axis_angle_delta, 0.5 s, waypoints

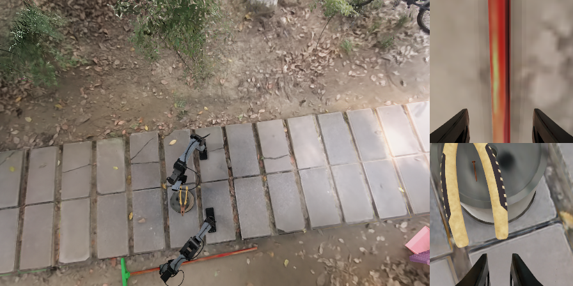R 195 0 252, 13 44 -89, 95 -31 -1, 19. L 351 625 -17, 20 19 -96, 5 -98 -18, 51. Camera -56 144 1891, -3 -26 -97, -99 13 0

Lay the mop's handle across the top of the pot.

right position: 4.5 -16.2 1.3; rotation: 0.04 -0.05 -1.00 31.0; gripper: 3.6
left position: 0.2 1.2 -5.8; rotation: -0.98 0.17 -0.03 0.4; gripper: 4.5
